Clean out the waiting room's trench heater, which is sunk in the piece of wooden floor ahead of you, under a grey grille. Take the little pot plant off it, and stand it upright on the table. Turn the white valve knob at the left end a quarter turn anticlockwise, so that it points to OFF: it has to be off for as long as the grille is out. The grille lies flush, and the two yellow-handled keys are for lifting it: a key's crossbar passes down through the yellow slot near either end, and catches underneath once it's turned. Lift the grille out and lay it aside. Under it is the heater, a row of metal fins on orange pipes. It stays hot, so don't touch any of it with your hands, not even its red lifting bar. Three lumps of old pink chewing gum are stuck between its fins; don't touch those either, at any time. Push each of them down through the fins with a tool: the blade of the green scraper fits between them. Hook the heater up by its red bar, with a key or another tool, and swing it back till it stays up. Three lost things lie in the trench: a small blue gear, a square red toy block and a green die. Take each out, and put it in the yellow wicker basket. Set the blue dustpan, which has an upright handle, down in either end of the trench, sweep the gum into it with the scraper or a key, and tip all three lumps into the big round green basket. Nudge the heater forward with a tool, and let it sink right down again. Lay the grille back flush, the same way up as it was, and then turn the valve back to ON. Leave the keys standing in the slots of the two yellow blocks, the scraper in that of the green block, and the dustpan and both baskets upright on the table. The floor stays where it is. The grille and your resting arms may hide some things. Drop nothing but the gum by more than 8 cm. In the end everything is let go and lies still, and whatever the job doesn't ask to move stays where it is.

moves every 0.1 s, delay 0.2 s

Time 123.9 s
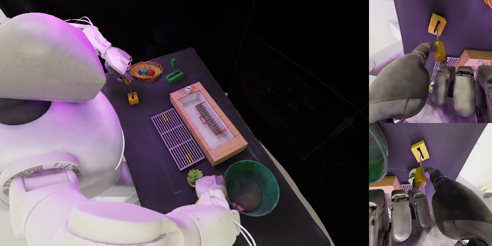C559 R515684290510599498478501402019e477567248 L430684421508599512598495481018e328620419

R498489509501502500490 L510498493500498500490
R495478518501504500490 L520497487500497500490
R492472532500506499490 L526496482500497500490
R490469543500509499490e482474526 L530495479499496500490e530484525
R488481549500511499490e491481531 L531496479499495500490e536482525
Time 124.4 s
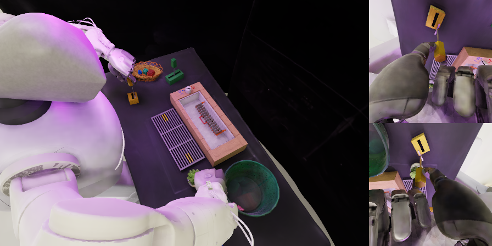C559 R513676299510599499472501404019e474563251 L438682416507599512599495485018e334618423

R487494553500512499490 L530499478500496501490
R486503554501513499490 L531501478500496501490
R486509554500512499490 L531503478500496500490
R487526545500509500490 L530507479500496500490
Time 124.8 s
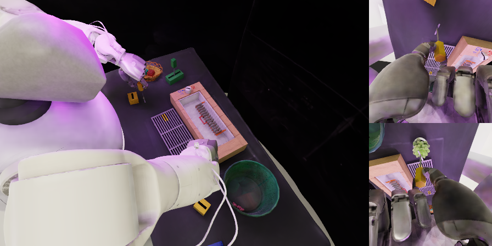C559 R508672322511599498454503411019e474560263 L452681407506599511600494493018e351612433

R489541536500507500490e531530533 L530509479499496500490
R491538525500505500490e526530526 L530511478500496500490
R494531516500503500490 L530512478500496500490
R497516509 L525511481499496500490
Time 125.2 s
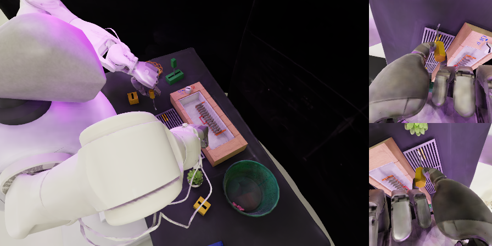C559 R504685338511599496444503417019e482567275 L465685398506599512600494501018e371608438

R499504502 L521509484500497500490
L512505491
L503501497
hold
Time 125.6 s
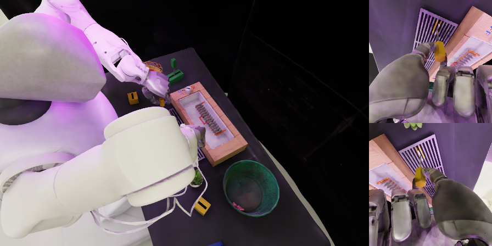C559 R503689340511599496443503418019e485571280 L474689392505599512600494505018e386608438

hold
R501504500 L500507500
R501509499 L500514500500499501490
R500511499 L500517500
R500511500 L500517499
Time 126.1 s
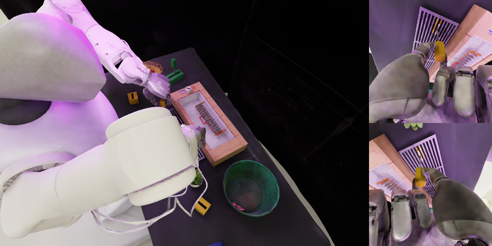C559 R503691340511599496443504418019e486572281 L474691392505599512600495506018e388609438

R500511500 L499510499
R500512500 L499503500
R500507500
hold
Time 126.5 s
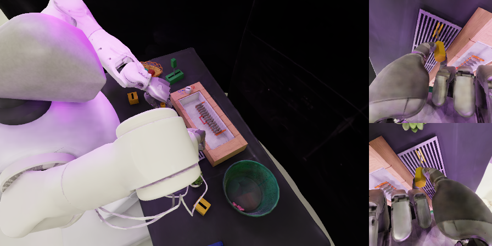C559 R503696340511599496443504418019e488575282 L474696392504599512600495506018e390611438

R500500500501492500490 L500500500500509500490
R500500500501483500490 L500500500500517500490
R500500500500477500490 L500499501500523500490
R500500500499473500490 L500500501500528500490
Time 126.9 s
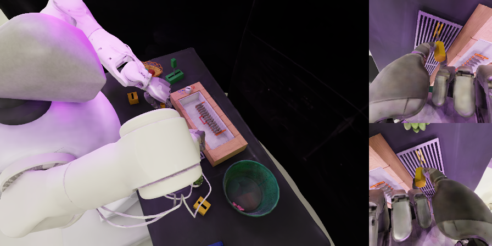C559 R503697340512599499455504411019e488577283 L474696391506599511600495493018e389610438

R500500500499476500490 L500500502501524500490
R500500500500480500490 L500500501501519500490
R500500500500490500490e503504496 L500500500500510500490
Re502503495
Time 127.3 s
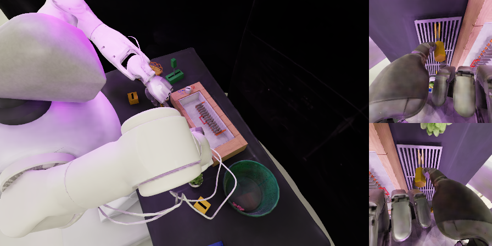C559 R503697340512599503490504401019e488577283 L474696391509599509590495457018e390608438

R500492499 L500492500
R500484499 L500484500
R500479500 L500478500
R500476500 L500474500
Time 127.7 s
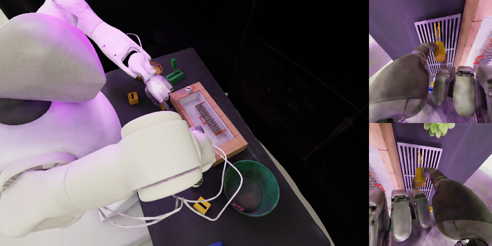C559 R503694340512599503491504400019e488576281 L474694391509599508589495455018e389607438

R500474500 L501473501
R500473500 L501474501
R500477500 L500478500
R500481500 L500481500
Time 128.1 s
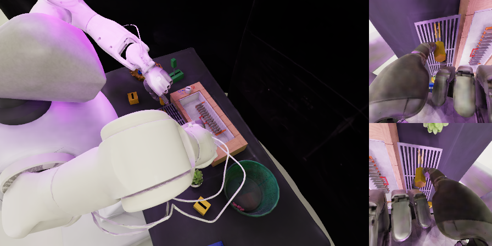C559 R503682340512599503491504400019e484569277 L474681391509599508589496455018e385603438

R500490500e498497490 L500489500
R500498500e502501494 L500497500
hold
hold
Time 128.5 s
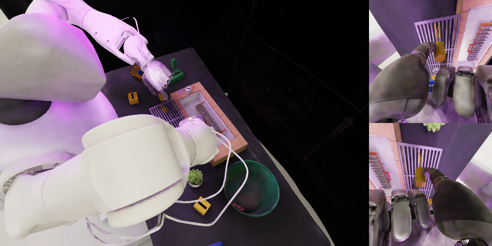C559 R503677340512599503491504400019e482566274 L474676391509599508589495455018e384602438

hold
R512500507 L513500508
R525500515 L526501515
R536501521 L536501519
R543501525 L543501523
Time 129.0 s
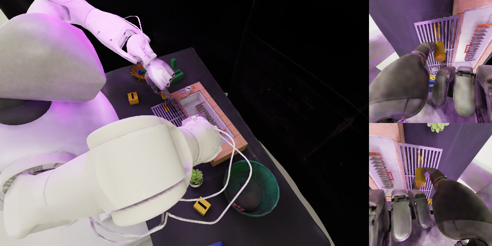C559 R509677343512599503491504400019e484569276 L480676395509599508590495456018e388601437

R544502525 L546501524
R543502525e516532514 L546501524
R536502521e514531511 L538502519
R530502517 L531502515
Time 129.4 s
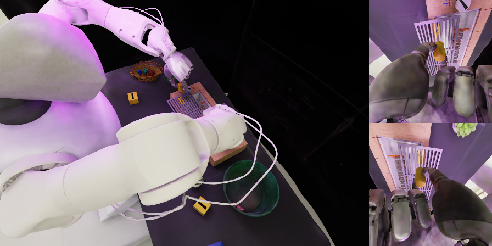C559 R529677355512599503492504400019e489579283 L499677407509599508590495456018e402602433

R515501510 L517501507
R502501502 L503500499e505496497
L500500500e502495498
hold
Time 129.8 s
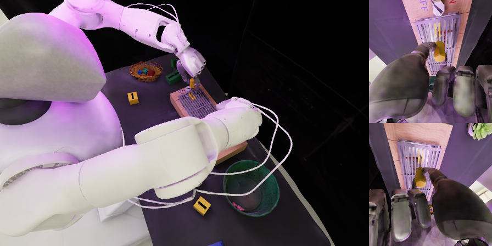C559 R536678359512599503491504400019e492586286 L507677410509599508589496455018e410603430

hold
hold
R500504500 L500504499
R500509500 L500509499
R501511500 L500512500
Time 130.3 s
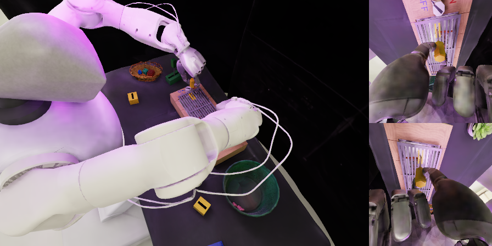C559 R536679359512599502491503400019e493587287 L507678410509599508589495455018e411603430

R501511500 L500512500
R500511500 L500511500
R500510500 L500509500
R500505500e503506496 L500505500
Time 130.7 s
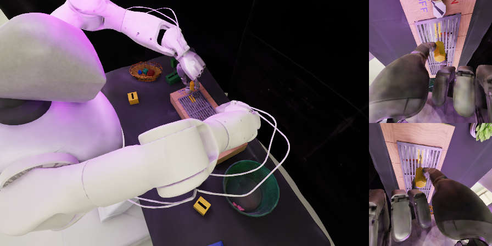C559 R536683359511599502491503400019e493590287 L507682410509599508589495455018e412604429

Re502504495 Le503496498
Le502495498
hold
hold
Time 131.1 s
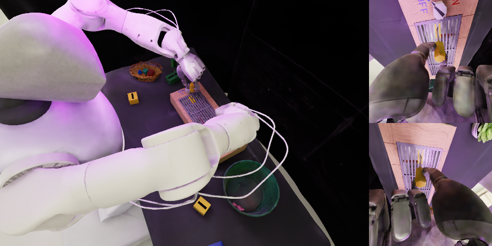C559 R536684359512599503491504400019e494591286 L507684410509599508589495455018e413604429

hold
R500500500500508500490 L500500500500492500490
R500500500500517500490 L500500500500483500490
R501499500500523500490 L500500500500477500490
R500499500500527500490 L500500500500473500490
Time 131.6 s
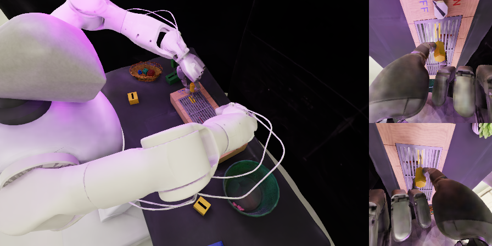C559 R536685359512599501478504402019e494589286 L507684410508599509594495467018e411604430

R500499500500524500490 L499500500500476500490
R500500500500520500490 L499500500500480500490
R500500500500510500490 L500500500500490500490
Re502502496 L499501500
